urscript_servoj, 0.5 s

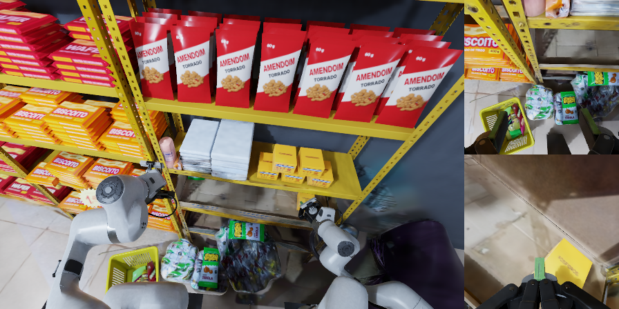R joints 64 -96 -113 -152 -149 147 18, 512 -315 133, 82 24 -52, 47 -79 39, 0. L joints 5 -63 6 -161 1 127 11, 351 360 404, 49 0 -87, -1 -100 -1, 90. Camera -62 54 1146, 66 3 -75, 8 -100 3
servoj([1.1094, -1.6777, -1.9780, -2.6497, -2.6069, 2.5715, 0.3159]) # right
rq_move(255) # right
servoj([0.0945, -1.0955, 0.1049, -2.8057, 0.0174, 2.2191, 0.1985]) # left
rq_move(2) # left

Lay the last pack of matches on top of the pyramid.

servoj([1.2265, -1.7002, -1.9225, -2.5922, -2.6326, 2.3834, 0.5796]) # right
